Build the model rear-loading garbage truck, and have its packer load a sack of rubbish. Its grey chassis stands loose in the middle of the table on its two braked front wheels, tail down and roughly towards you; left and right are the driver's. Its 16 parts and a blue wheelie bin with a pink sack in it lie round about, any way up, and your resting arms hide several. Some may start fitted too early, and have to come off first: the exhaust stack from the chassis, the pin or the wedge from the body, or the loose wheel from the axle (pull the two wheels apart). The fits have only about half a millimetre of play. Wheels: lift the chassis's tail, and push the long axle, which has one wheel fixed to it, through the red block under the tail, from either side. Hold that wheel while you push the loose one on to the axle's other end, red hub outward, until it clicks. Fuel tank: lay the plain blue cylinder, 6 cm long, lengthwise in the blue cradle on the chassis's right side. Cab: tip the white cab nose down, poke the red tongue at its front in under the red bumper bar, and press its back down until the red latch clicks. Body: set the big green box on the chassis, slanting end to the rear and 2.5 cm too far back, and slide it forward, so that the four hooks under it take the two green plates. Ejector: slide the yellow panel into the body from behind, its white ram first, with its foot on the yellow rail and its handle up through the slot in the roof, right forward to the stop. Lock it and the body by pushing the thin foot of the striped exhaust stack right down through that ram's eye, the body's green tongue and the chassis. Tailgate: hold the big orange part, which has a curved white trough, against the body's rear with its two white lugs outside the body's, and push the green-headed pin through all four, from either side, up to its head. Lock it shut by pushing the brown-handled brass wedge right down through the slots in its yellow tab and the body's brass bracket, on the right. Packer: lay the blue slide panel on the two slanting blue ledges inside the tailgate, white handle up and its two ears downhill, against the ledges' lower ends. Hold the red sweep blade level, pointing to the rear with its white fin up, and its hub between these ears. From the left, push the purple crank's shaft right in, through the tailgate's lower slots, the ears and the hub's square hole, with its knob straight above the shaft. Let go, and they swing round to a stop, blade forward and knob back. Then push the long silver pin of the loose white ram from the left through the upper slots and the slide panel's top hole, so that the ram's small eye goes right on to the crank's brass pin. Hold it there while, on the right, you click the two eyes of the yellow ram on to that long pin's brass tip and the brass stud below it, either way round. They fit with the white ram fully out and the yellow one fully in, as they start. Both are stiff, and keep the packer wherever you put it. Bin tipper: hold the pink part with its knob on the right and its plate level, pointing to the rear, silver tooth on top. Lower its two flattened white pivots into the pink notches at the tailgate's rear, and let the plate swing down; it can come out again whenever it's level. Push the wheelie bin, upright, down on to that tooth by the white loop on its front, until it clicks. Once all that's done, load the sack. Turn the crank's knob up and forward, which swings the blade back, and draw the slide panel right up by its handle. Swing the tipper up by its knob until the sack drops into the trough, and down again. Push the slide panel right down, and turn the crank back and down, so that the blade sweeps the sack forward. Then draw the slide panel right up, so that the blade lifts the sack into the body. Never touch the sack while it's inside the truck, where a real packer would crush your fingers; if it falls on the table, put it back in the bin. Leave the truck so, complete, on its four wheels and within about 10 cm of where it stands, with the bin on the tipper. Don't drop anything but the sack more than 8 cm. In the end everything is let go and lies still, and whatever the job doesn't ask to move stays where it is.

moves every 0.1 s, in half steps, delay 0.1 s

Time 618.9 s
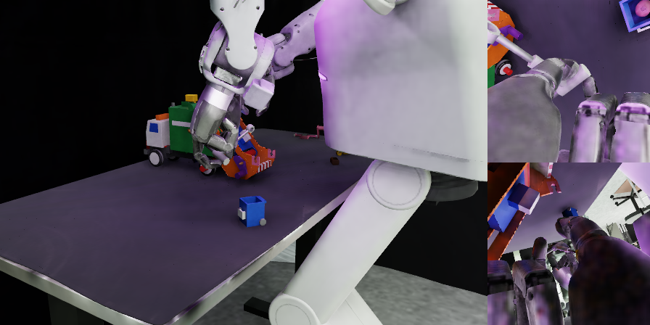C516 R502547527504585448594515531020e582467582 L488560463536587534425549456013e495429436

R498494505489506496500 L502488525511504500490
R499496503495504498500 L503494516506504499490
R499496503497504497500 L503494516508504499490
R497494503494506496500 L502490523510504498490
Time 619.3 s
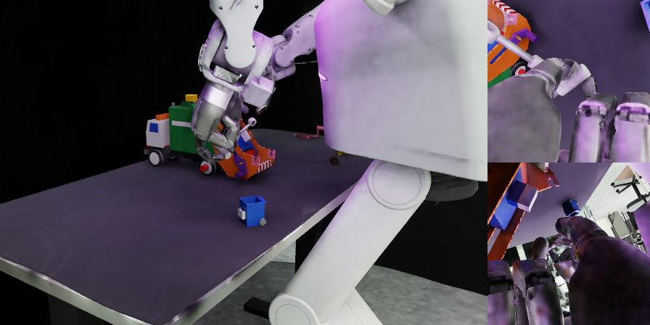C516 R502546528504582443595514527020e583469583 L488558467538584539424552461013e495429434

R498494505491508495500e514516507 L501488526512506497490
R500494504489508496500e516518506 L502488525512506497490
R500496504489508496500 L502488525510504498490
R497494503491506495500 L503488527511504500490
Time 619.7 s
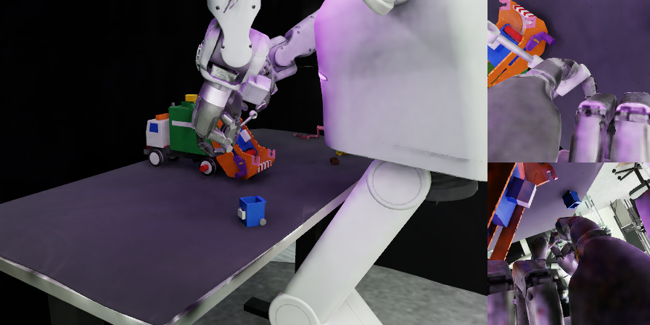C516 R502545529503578437597513520020e585470583 L489556473541580544424557469013e495429432

R499496503497504497500 L501494517508504499490
R499496503495504498500 L500494515508504499490
R500494504491506495500 L503490521510504498490
R500494504491508495500e515518504 L504488524510504498490
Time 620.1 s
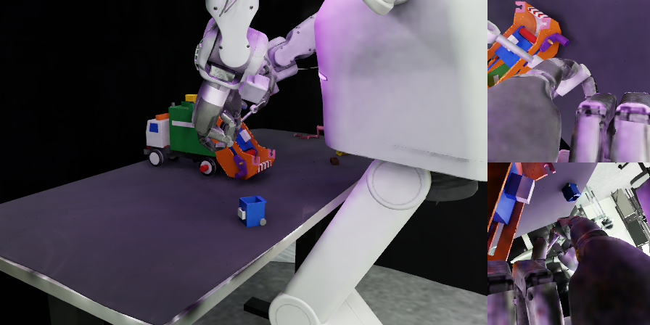C516 R501544529503575434598510516020e586472584 L490554477543576548424559475013e494429431

R497494503491508495500e515520504 L503488527511506500490
R500496504491506495500 L503488527513506499490
R498494505491506495500 L502490525512506497490
R499496503495504498500 L500494515505502498490
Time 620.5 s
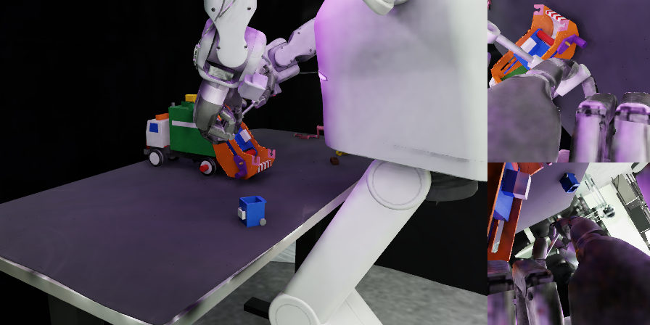C516 R501542530502570429599508510020e589474585 L490552483546571553423562483013e494430430

R499496503495504498500 L502494514506502499490
R497494503492506497500 L503490523510504498490
R500494504491508495500e514516502 L502490525512506497490
R500494504491508495500e517518503 L502490525512506497490
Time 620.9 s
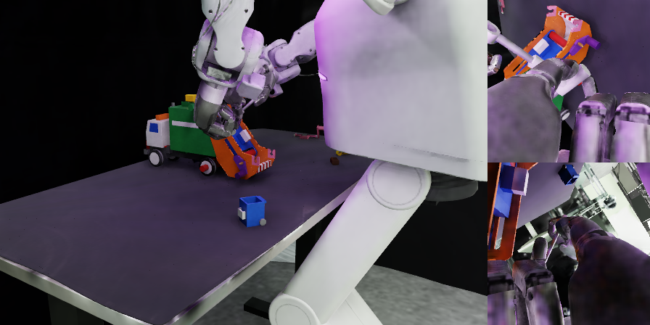C516 R500541531500566425600506505020e590475585 L490550487549567556424564489013e493431429

R500496504489508496500 L502490525512506497490
R497494503489508496500 L503488527513506499490
R499498503495504498500 L503494516506502499490
R499498503497504497500 L502494514506502499490
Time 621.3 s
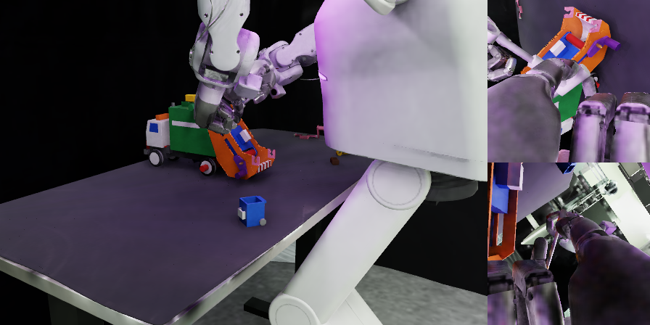C516 R500540531498562421600504500020e592478585 L491548491552562559425566497013e491432428

R498494505491506495500 L503490521510504498490
R498492505491506495500e514516502 L504490524512506497490
R500494504491506495500e516518502 L502490525512506497490
R500496504491508495500 L502490525510504498490
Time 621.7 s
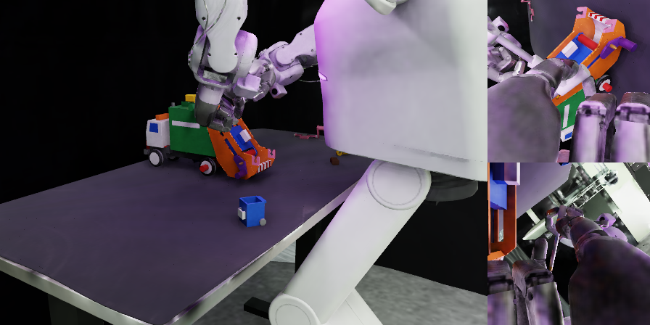C516 R500539532497557418600500496020e594479586 L492546496555557562426567505013e490434428

R497494503491508495500 L503488527510504498490
R499496503495504498500 L503492516508504499490
R499498503495504498500 L502494514508504499490
R499494503492506497500 L503492521510504498490
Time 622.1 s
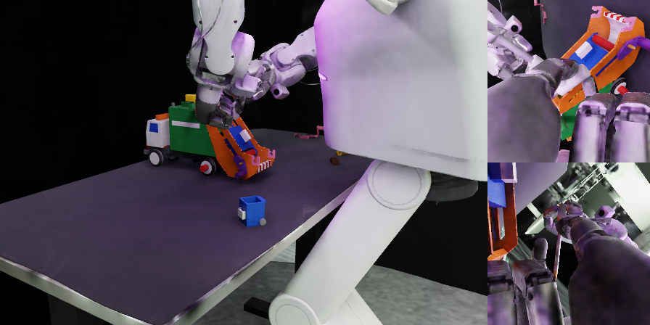C516 R500538533494553415600497491020e596481586 L492544501557552564427567511013e489436428

R499494503491508495500 L504490524510506498490
R498494505491508495500e515516500 L502490525510506498490
R498494505491506495500e515520500 L503490527512504497490
R500498504491506495500 L505490526512504497490
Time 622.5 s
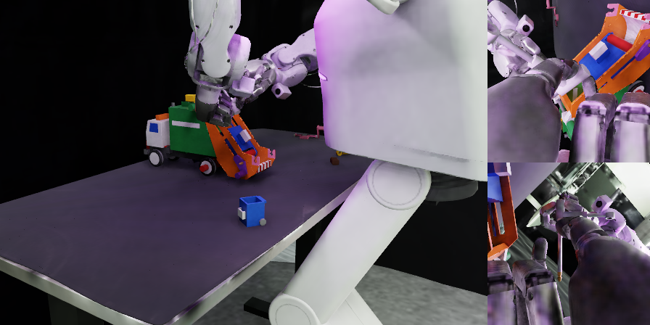C516 R499537534491547412599493487020e598483586 L493542506560546565428567519013e488438428

R499498503494506496500 L502494514506504499490
R499496503494506496500 L502492514506504499490e492516486
R499494503492506497500 L503490523510504498490e488522483
R500494504492506497500 L502490523512504497490
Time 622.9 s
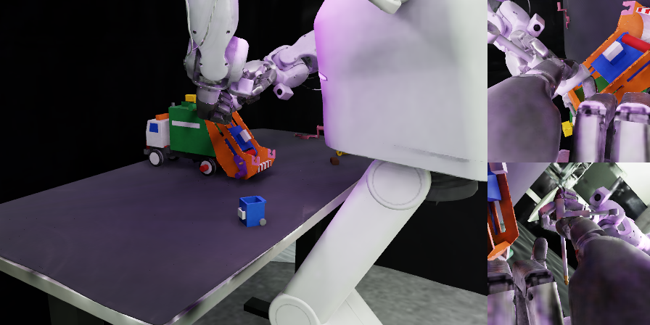C516 R499536534489543410598490483020e599484586 L493540510563541566430566526013e486441427

R498494505491508495500 L502490525512506497490
R497494503491508495500 L502490525512506497490
R499494503491506495500 L504490524510506498490
R499496503495504498500e510514498 L502494514506502499490e491520484
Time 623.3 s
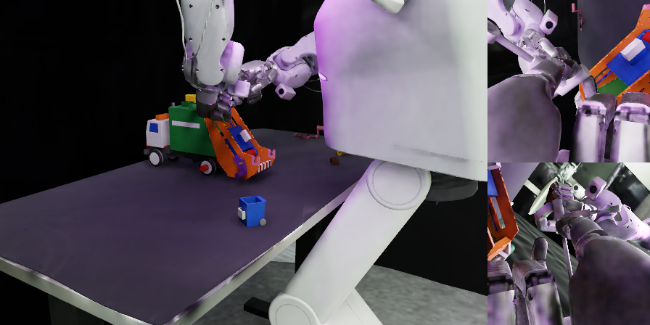C516 R499535535485537408596485478020e601485586 L494538516566534567432565534013e484445427

R498492505486510493500e517516499 L502498504e492518477
R498486510475518487500
R495482513473522488500
R495484513475522487500
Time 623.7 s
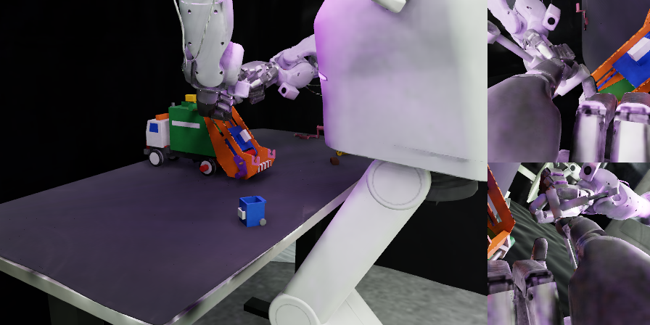C516 R498532537476524406592474470020e604487586 L494537516566533567432565535013e483447425

R495484513474522485500
R495482513474522485500 Le496510486
R497482512475522487500 Le496510486
R497482512473522488500
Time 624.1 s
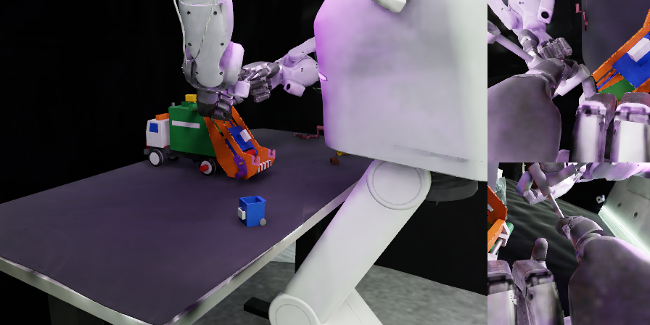C516 R497528539463509408583458463020e609487586 L494537516566533567432565535013e483448424

R495484513472522486500
R494484511474522485500
R489482505475520487500
R486482498477518488500
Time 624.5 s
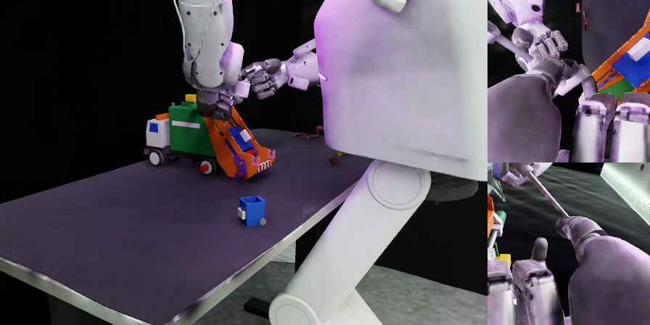C516 R495524541448495415571442460020e612487586 L494537516566533567432565535013e483448423

R489488496486512493500
R490494491495506498500
R490498487 Le498508490
R489498485497500499500 Le498508490
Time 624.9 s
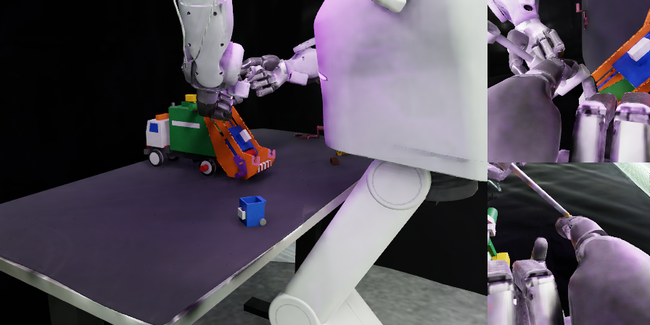C516 R493522540443491418567438460020e611488586 L494537516566533567432565535013e483448423

R490496487
R491496489
R491498489
R491498491497502499500
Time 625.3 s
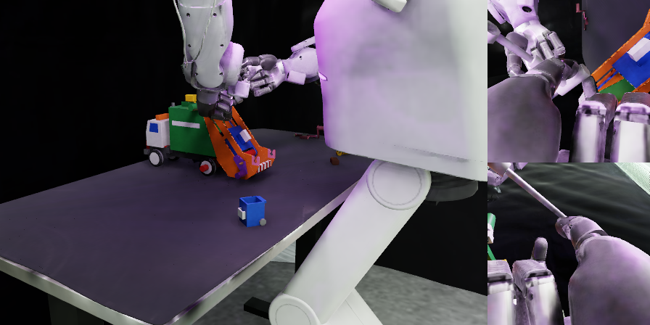C516 R491522537443491418567437461020e609489586 L494537516566533567432565535013e482449422

R492498492
R494498492
R494498492
R495498493
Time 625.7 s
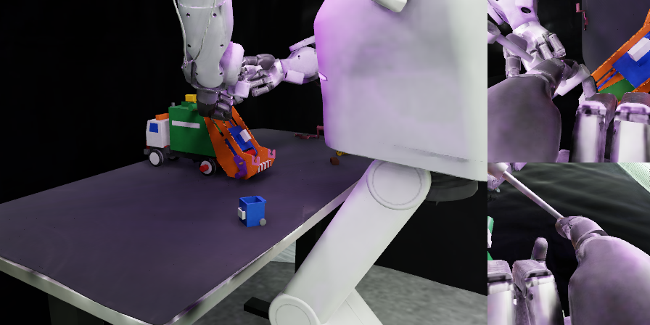C516 R490522535443490419566436461020e608489586 L494537516566533567432565535013e482449422

R495498493
R495498493
R495498493
R496498495
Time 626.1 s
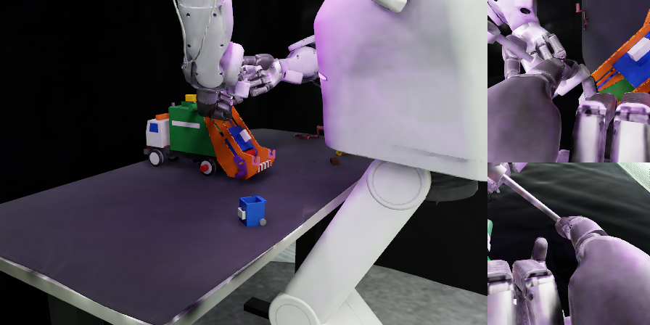C516 R489521534443490419566436461020e607490586 L494537516566533567432565535013e482449422

R496498495
R493498494500502500500
R493498494
R495498493
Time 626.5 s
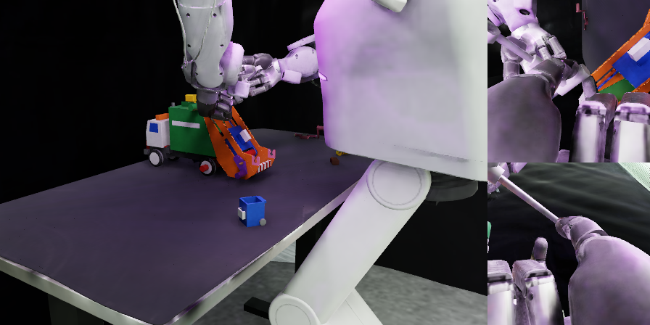C516 R488521533442490419566436461020e606490585 L494537516566533567432565535013e482449422

R495498493
R497500497
R499500498
hold
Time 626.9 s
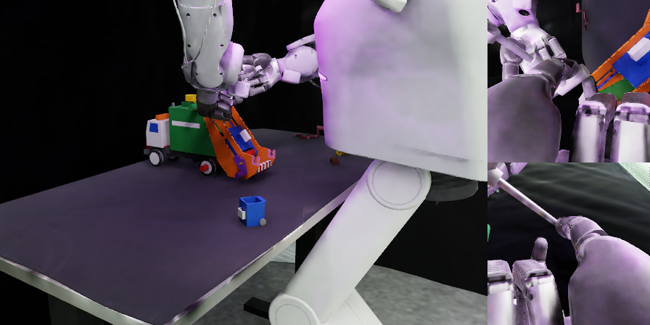C516 R487521532442490419566436461020e605490585 L494537516566533567432565535013e482449422

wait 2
R497498499497502499500
R496496495
R495498493498502501500
R496498495
R498498495498504501500
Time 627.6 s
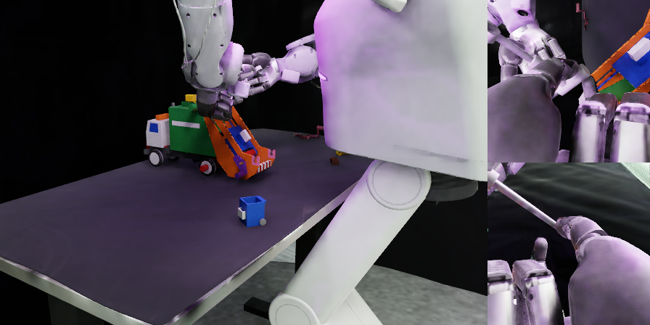C516 R486521531441489420565435461020e604491585 L494537516566533567432565535013e482449422

R496496495
R496498495
R496498495
R496498495
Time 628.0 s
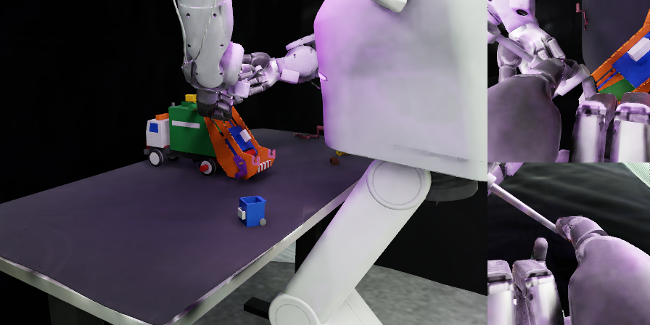C516 R486520530440488421565435460020e603491585 L494537516566533567432565535013e482449422

R496498495
R496498495
R493498494
R493498494
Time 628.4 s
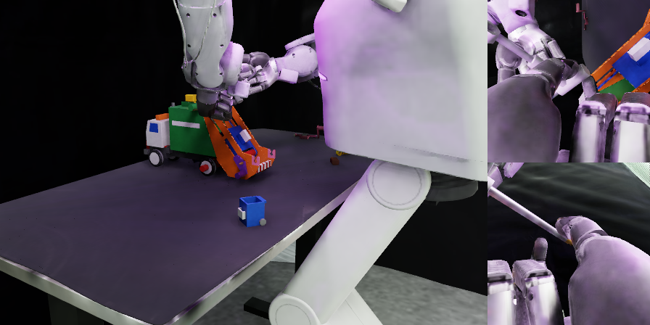C516 R485520529440488421565435460020e602491585 L494537516566533567432565535013e482449422

R496498495
R497500497
R496500495
R496498495
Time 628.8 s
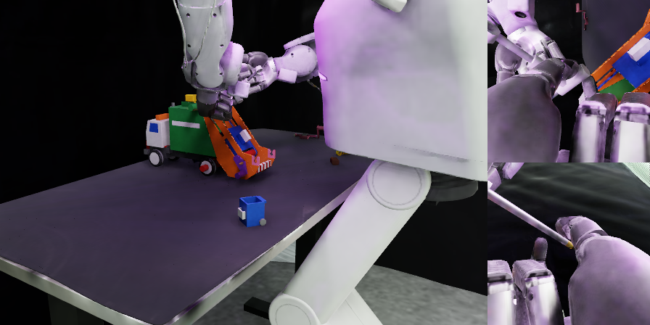C516 R484520528440488421565436460020e601492585 L494537516566533567432565535013e482449422

R496498495
R493498494
R494500496
R497500499
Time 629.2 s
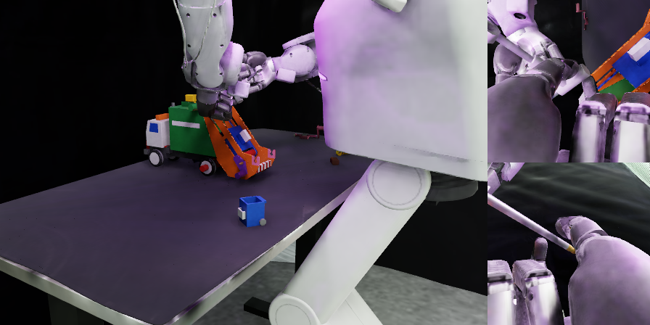C516 R483520527440488421565436460020e600492584 L494537516566533567432565535013e482449422

hold
hold
hold
R500500500500500500478
R500500500500500500478
